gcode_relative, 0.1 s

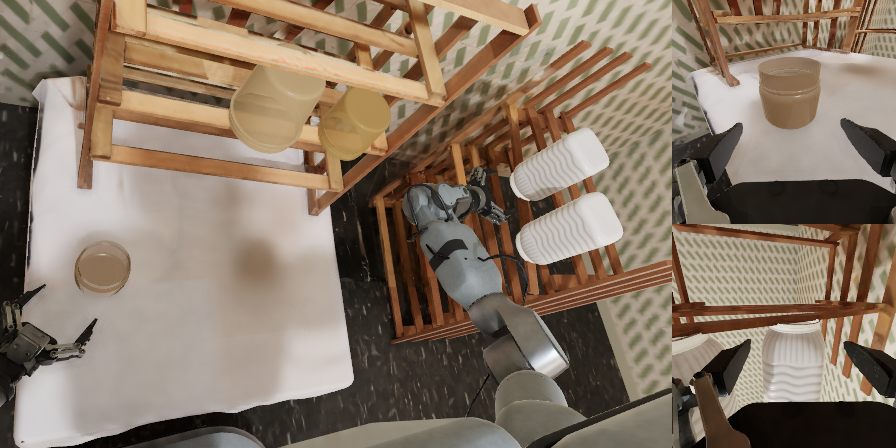R 498 -776 283, 21 -98 -6, 98 21 0, 100. L 365 157 45, 72 -62 -31, -65 -76 0, 100. Camera 138 192 1028, 30 -51 -81, -19 -86 47

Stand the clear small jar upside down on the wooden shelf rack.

T1 G91 G1 X0.0 Y0.0 Z0.0 A0.0 B0.0 C0.0 S100.2
T2 G91 G1 X6.5 Y-5.9 Z-3.6
